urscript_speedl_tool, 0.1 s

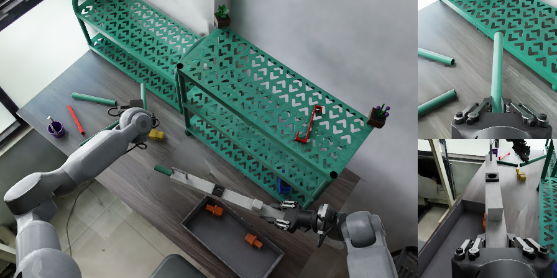R 171 1163 306, -74 61 30, 38 0 93, 34. L -241 1250 685, -10 83 55, 99 3 13, 18. Camera 1320, 0 90 43, 100 0 0

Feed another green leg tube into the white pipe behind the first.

speedl(in_tool([0.000, 0.010, -0.001, 0.06, -0.06, -0.07]), a=5) # right
rq_move(255) # right
speedl(in_tool([-0.043, -0.048, -0.066, -0.32, 0.12, 0.66]), a=5) # left
rq_move(255) # left
